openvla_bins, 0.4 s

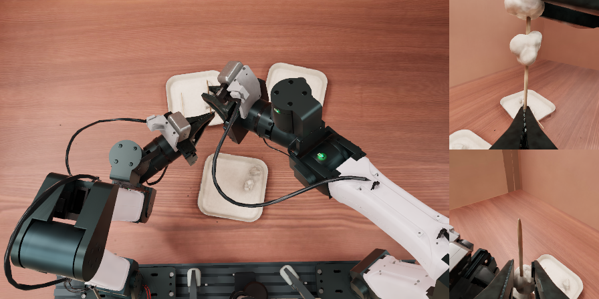R -24 -97 683, -80 -42 43, 56 -79 27, 17. L -31 -65 768, 80 -59 12, 60 75 -27, 1. Camera 894, -2 -31 -95

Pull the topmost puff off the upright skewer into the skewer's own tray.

128 115 88 127 128 128 43 128 128 128 128 128 128 0
